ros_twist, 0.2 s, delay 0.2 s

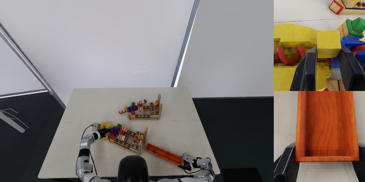R 178 -310 23, 29 64 -71, 90 -43 -2, 52. L 406 194 82, 65 -59 -47, -41 -80 43, 24. Camera -64 -9 1015, 67 -3 -74, -4 -100 0

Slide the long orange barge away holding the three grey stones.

right_twist: {linear: {x: 0.002, y: -0.002, z: 0.001}, angular: {x: 0.01, y: -0.02, z: 0.00}}
right_gripper: {position: 0.074}
left_twist: {linear: {x: 0.001, y: 0.005, z: 0.000}, angular: {x: -0.02, y: 0.00, z: 0.00}}
left_gripper: {position: 0.039}
